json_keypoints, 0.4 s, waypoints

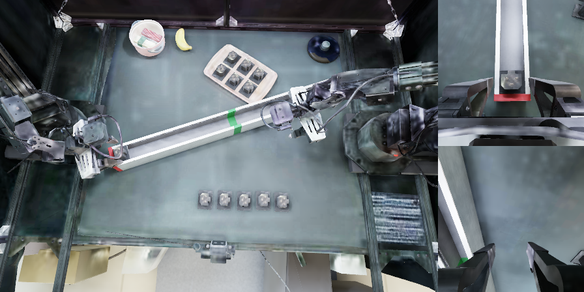R 12 -186 91, -7 28 -96, -95 -31 -2, 34. L -71 298 82, 20 -53 -82, -94 -35 0, 54. Camera -270 -1 813, 30 2 -96, 4 -100 -1
{"right": {"points": [20.3, -219.0, 205.5, 37.5, -177.3, 91.1, -13.8, -194.1, 90.0]}, "left": {"points": [-94.7, 362.2, 180.4, -105.4, 285.3, 81.7, -36.1, 311.0, 81.8]}}

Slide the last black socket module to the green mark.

{"right": {"points": [91.2, -212.9, 192.7, 104.2, -169.6, 78.3, 53.5, -188.7, 78.1]}, "left": {"points": [-94.5, 362.1, 180.4, -106.0, 285.0, 81.8, -35.4, 311.2, 81.8]}}
